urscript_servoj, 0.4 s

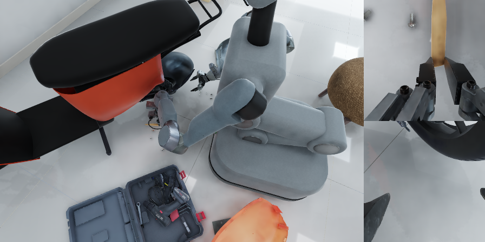R joints -105 56 30 91 25 8 -12, 285 -329 105, 77 23 -60, 27 -96 -2, 101. L joints 24 -75 51 -68 -118 14 -64, 417 11 42, 14 3 -99, 21 -98 0, 14. Camera 94 626 1244, 13 -49 -86, -96 -27 1
servoj([-1.8317, 0.9833, 0.5150, 1.5857, 0.4312, 0.1316, -0.2092]) # right
rq_move(0) # right
servoj([0.4237, -1.3156, 0.8875, -1.1825, -2.0642, 0.2362, -1.1218]) # left
rq_move(220) # left

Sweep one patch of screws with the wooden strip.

servoj([0.4123, -1.3244, 0.8921, -1.1640, -2.0638, 0.2580, -1.1103]) # left
rq_move(255) # left
